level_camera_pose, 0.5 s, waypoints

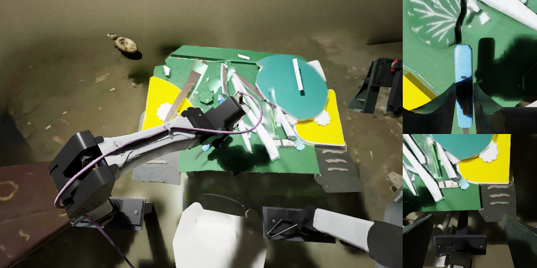R 385 418 203, 3 86 50, 100 1 -7, 87. L 57 673 206, 34 89 31, 69 -1 -72, 21. Camera 727, 1 95 30, 100 -1 0
R596605301503586550600501493087 L514668302534589531569499428021

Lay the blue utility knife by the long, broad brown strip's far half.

L497655343520591535587499452000
